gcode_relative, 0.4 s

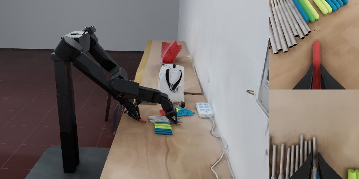R 659 -145 19, 46 -1 -89, -1 -100 0, 11. L 417 -119 14, 61 -35 -71, -49 -87 1, 13. Camera 573 -1763 821, -10 93 -34, 99 11 0

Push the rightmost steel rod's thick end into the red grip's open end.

T1 G91 G1 X-1.7 Y0.7 Z-5.3 A0.1 B0.2 C-0.1 S10.4
T2 G91 G1 X0.0 Y0.0 Z0.0 A0.0 B0.0 C0.0 S8.1
